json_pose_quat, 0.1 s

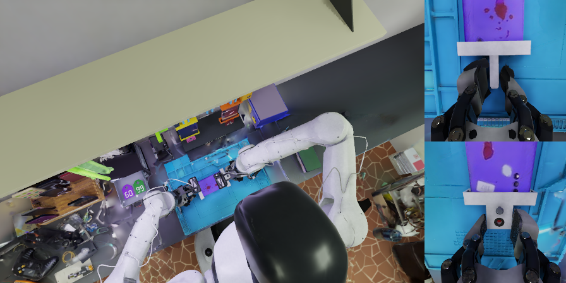R 306 -65 23, 0 28 -96, 100 2 0, 38. L 303 145 20, 1 -57 -82, -100 -2 0, 16. Camera 190 89 1228, 24 -11 -96, -41 -91 0
{"right": {"position": [0.306, -0.065, 0.023], "rotation": [0.102, -0.693, -0.706, -0.101], "gripper": 0.038}, "left": {"position": [0.303, 0.145, 0.020], "rotation": [0.206, 0.680, -0.671, 0.212], "gripper": 0.016}}

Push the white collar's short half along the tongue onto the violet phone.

{"right": {"position": [0.305, -0.069, 0.024], "rotation": [0.103, -0.693, -0.707, -0.102], "gripper": 0.055}, "left": {"position": [0.302, 0.143, 0.020], "rotation": [0.210, 0.680, -0.670, 0.214], "gripper": 0.034}}
